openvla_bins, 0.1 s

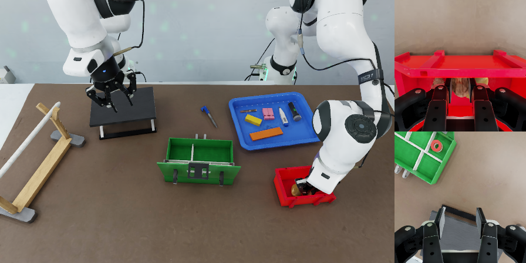R -221 -78 773, 16 64 75, -88 44 -19, 46. L 364 198 857, -1 60 80, -100 8 -6, 23. Camera 847, 1 -60 -80

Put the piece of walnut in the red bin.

140 128 135 128 125 126 120 128 125 124 128 128 128 100
